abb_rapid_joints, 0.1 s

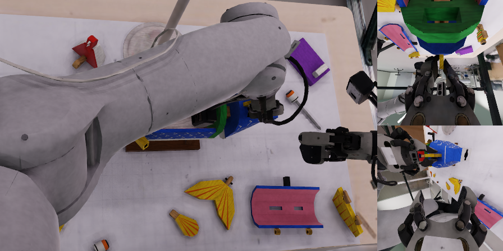R joints -94 -43 82 -90 12 -14 63, 305 -214 170, 20 85 -49, 3 -50 -86, 89. L joints 27 -91 -6 -61 -138 26 46, 382 -157 160, 0 -48 -88, 100 1 -1, 7. Camera 147 199 852, 26 -28 -92, -8 -96 27
T_ROB_R: MoveAbsJ [-94.4,-43.1,81.8,-90.4,12.2,-14.1,63.2], vmax, fine, tool0;
T_ROB_R: g_MoveTo 89.1;
T_ROB_L: MoveAbsJ [27.3,-90.9,-6.3,-61.2,-138.3,25.5,46.0], vmax, fine, tool0;
T_ROB_L: g_MoveTo 7.3;

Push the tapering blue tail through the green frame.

T_ROB_R: g_MoveTo 90.1;
T_ROB_L: MoveAbsJ [27.5,-89.7,-6.3,-62.5,-138.4,25.2,46.3], vmax, fine, tool0;
T_ROB_L: g_MoveTo 0.0;
